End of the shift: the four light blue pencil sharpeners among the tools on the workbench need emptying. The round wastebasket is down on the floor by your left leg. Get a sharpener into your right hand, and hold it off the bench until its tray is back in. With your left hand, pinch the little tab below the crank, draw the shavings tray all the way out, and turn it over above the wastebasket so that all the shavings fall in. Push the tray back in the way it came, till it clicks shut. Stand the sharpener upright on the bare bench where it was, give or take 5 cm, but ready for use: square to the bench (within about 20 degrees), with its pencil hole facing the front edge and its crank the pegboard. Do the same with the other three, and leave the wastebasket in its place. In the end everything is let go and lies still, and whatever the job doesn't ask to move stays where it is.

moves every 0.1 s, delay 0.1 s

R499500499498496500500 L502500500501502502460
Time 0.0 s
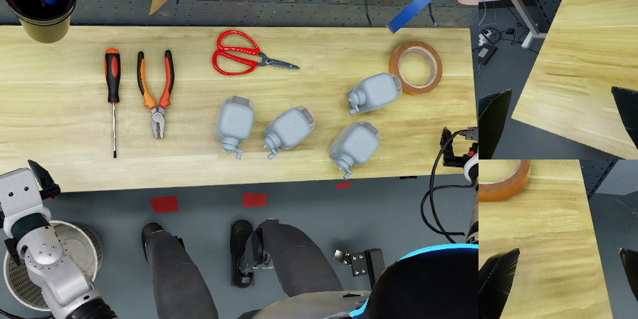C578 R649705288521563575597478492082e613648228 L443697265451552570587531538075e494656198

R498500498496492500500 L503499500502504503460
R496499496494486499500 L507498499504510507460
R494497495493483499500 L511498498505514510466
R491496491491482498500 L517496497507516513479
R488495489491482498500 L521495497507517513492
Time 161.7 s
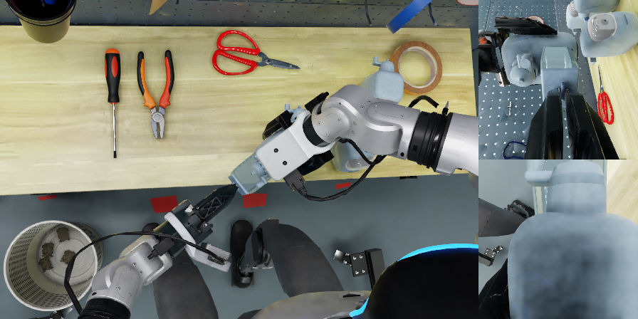C578 R547682270473594479442502581060e594615261 L535681258578507562495600495004e483648200

L504501504501505498497
L504501505501505498497
L503501504500504498497
L504501504
L505501505
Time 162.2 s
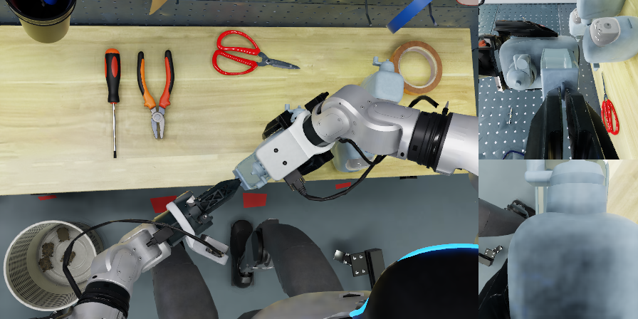C578 R547682270473594479442502581060e594615261 L536682260582504557497600497004e484650205

L505501505500501499497
L505501506
L505501506500502500497
L505500505
L505500505
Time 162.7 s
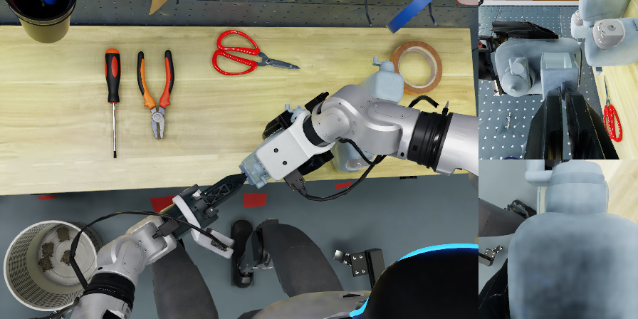C578 R547682270473594479442502581060e594615261 L539682262583504556498600497004e485652207

L506500506
L506500506
L505500506
L506500506500501500497
L506499506
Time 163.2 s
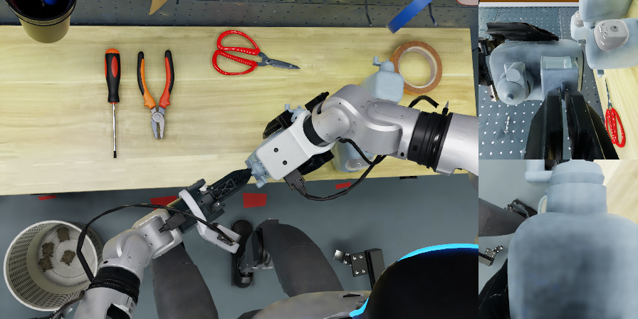C578 R547682270473594479442502582060e594615261 L541682264583504555497600497004e486653208

L506499507501502499497
L506498507
L505498506
R498499498 L505498506501501499497
R498499498 L506497507
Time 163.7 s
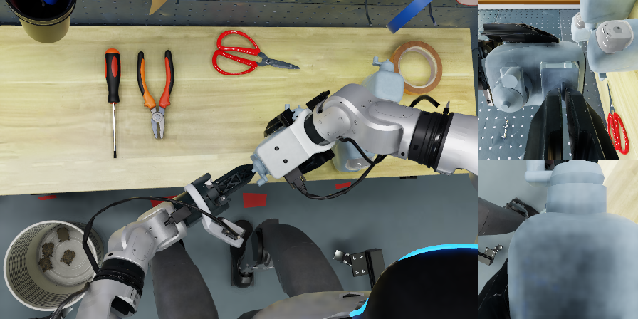C578 R547682271474594480443502582060e594615261 L543682266584503554498600497004e487654210

R497499497 L505497506
R497499496 L506496506
R497499496 L508496508
R496499496 L507496507
R496499496 L505496506
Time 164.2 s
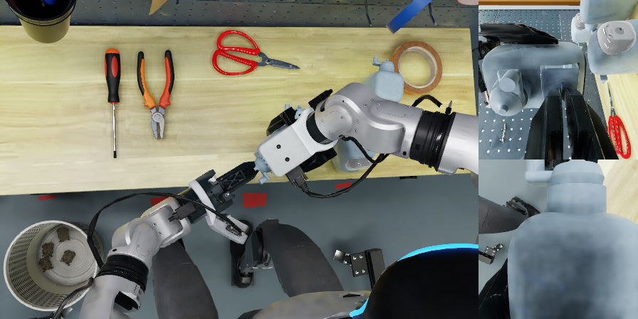C578 R548682272474595481444502583060e594615261 L545683267584504554498600497003e488654211

R495499495 L503495505
R495499495 L503495505
R495499495 L503495505
R495499495 L503495505
R495499495 L503495505
R495499495 L503495505
R495499495 L503495505
R495499495 L501495503502501498514
R495499495 L500495502501501498513
R495499495 L492495498502500498509
R496499496 L485494494
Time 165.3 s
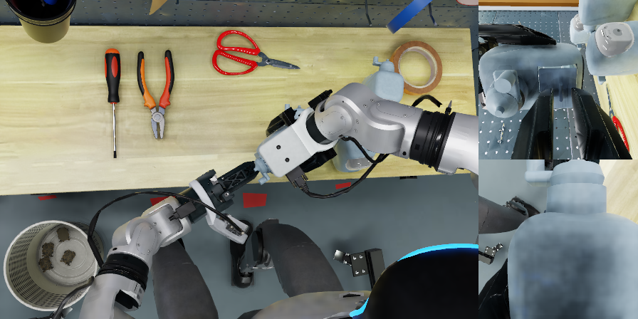C578 R547682270473594479442502581060e594615261 L544683265585503553499600497014e487653210

R498500499499505500490 L475494489
R501501504500512499490 L468495485
R504502506501513498490 L475497488
R504503506501516498490 L477498486501499500500
R504504507501521498490 L474499481501497500500
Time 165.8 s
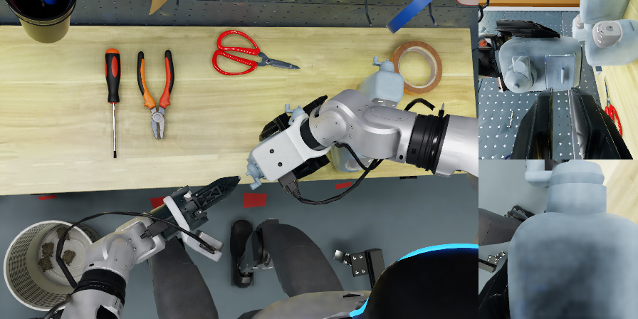C578 R545682269470593482452502588060e594616261 L533682258584501554500600497015e482648206

R503506508501525498490 L468500476501495501500
R503507509501526498490 L468499477502495501500
R502509510501526498490 L467499478503495501500
R500510510500525498490 L466501477502495502500
R500511510500525498490 L477502485501497502500
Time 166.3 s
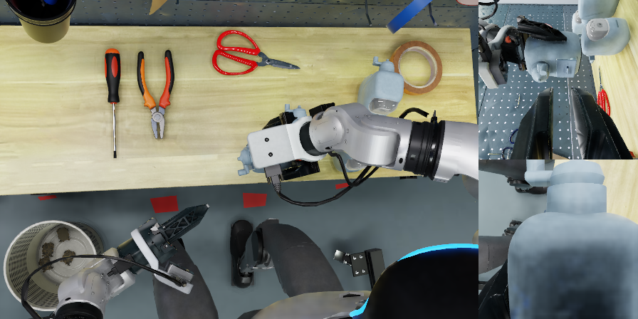C578 R543685271465593491482502598060e594619260 L521682248581500559501600498015e480644200

R501512512500526498490 L488501495
R502512513501526497490 L495501501
R502511512501525497490 L496501501
R502511512501525497490 L496501501
R503511511500525497490 L496501501
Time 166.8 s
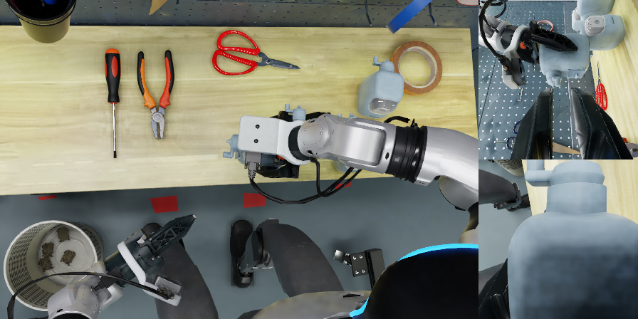C578 R541691275465594505521502598060e591628258 L518681246580500560500600499015e479642199

R502511511500525497490 L497501500
R503511511500525497490 L498501500
R502512510500524498490e493522491
R503512510500524498490e492521490
R502511511500524497490
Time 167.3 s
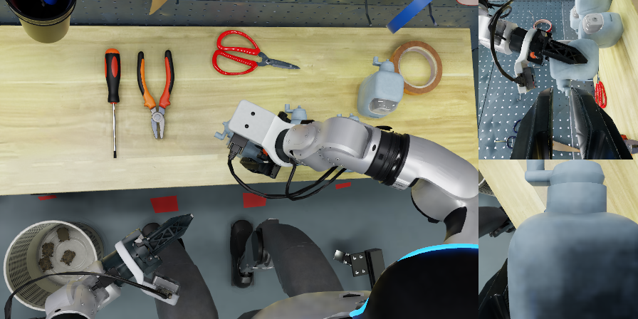C578 R538696278469594517554503584060e587636255 L518682246580501560500600499015e479642199

R503510511500524497490
R503512508500523497490
R502513507500523498490
R502512508500523498490
R502512507499523498490
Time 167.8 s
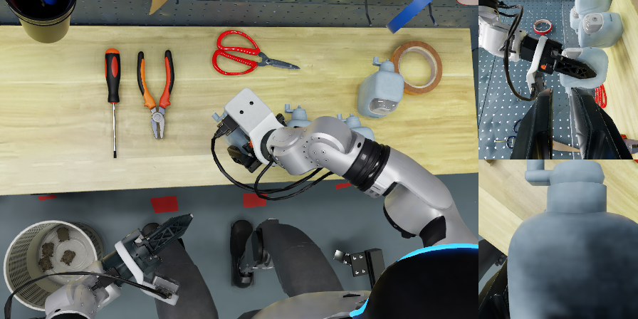C578 R537700281477594526578502563060e583642251 L518682246580501560499600499015e479642199

R502511506499523498490
R502511505500523498490
R503514503500521498490
R504516503500518497490
R505517502500514497490
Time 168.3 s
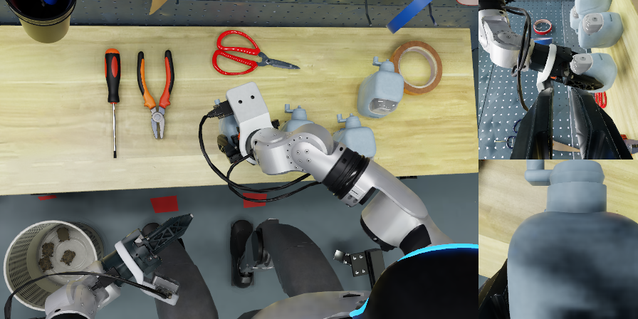C578 R536705283487594531595503530060e576645248 L518682246580501560499600499015e479642199

R506515501500510497490
R506513501501506497490
R505512500501504497490
R504511499501503497490
R504511499501503497490
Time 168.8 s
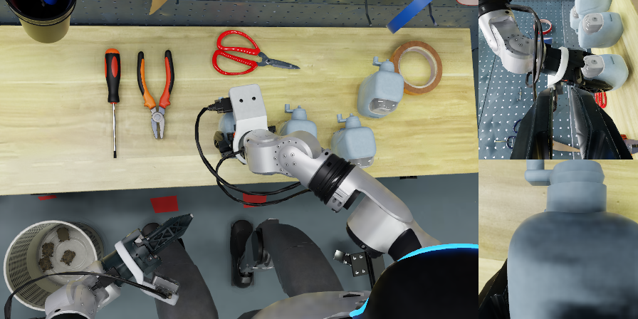C578 R537709284492594533598502518060e572645246 L518682246580501560499600499015e479642199

R504510500501502498490
R504506500
R503503501501498497490
R501501500501497497490
R503501500501497497490
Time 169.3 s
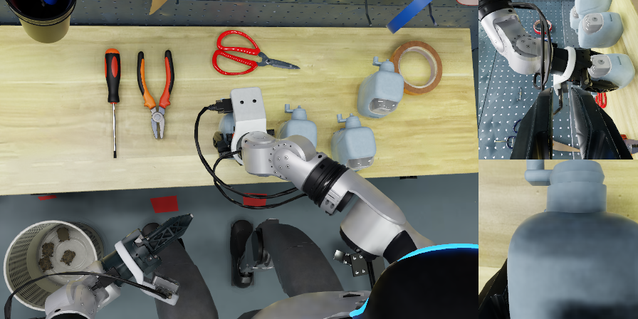C578 R537712283493594533599502514060e571645246 L518682246580501560499600499015e479642199

R503501500501497498490
R502500500501497498490
R503501499501497497490
R502501499
hold
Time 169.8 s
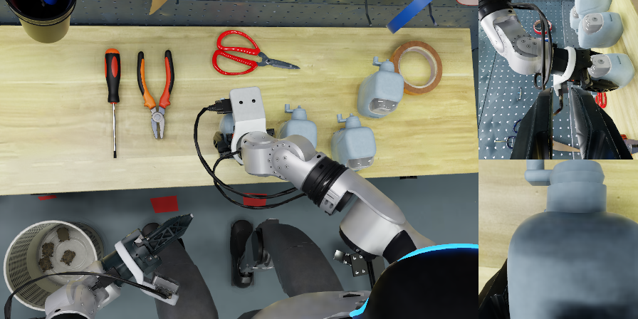C578 R537711284494594534599500516060e570645246 L518682246580501560499600499015e479642199

hold
hold
R500501500500500500522
R500500500499500500522
R501501500499500500518
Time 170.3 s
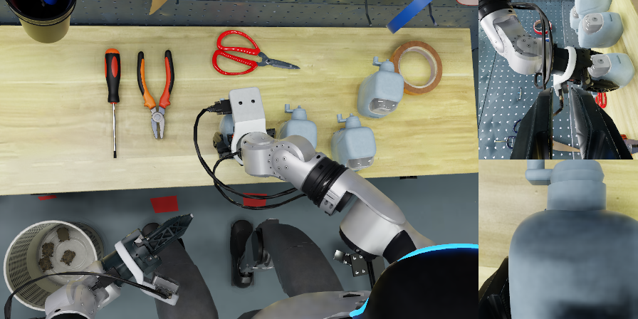C578 R538712284495594534599500517078e570645246 L518682246580501560499600499015e479642199

hold
hold
hold
hold
R500487495
